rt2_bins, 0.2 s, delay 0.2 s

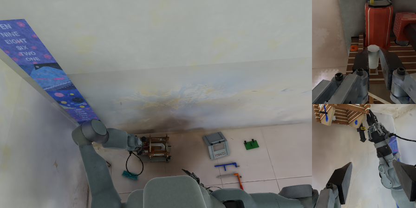R 171 -107 315, 67 64 -37, -64 75 14, 55. L 360 107 119, -1 -24 -97, 100 -6 1, 14. Camera 64 36 1572, 41 -3 -91, -8 -100 -1

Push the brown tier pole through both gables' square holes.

0 128 128 128 128 128 128 114 127 129 128 128 128 128 230
